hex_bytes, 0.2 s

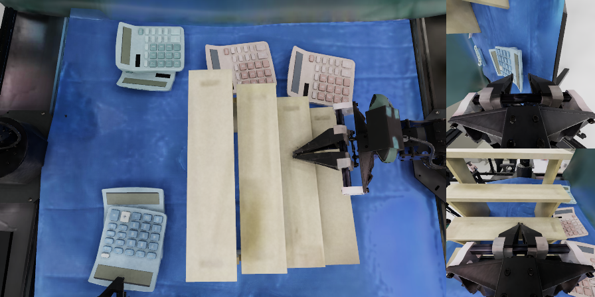R 122 551 124, -92 40 -1, -2 -1 100, 0. L -216 626 -121, 9 70 71, -12 72 -69, 37. Camera 680, -3 97 24, 100 4 0

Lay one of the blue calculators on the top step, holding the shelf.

8078007FD800800800FFF7F97FD8537FE8167E77B9
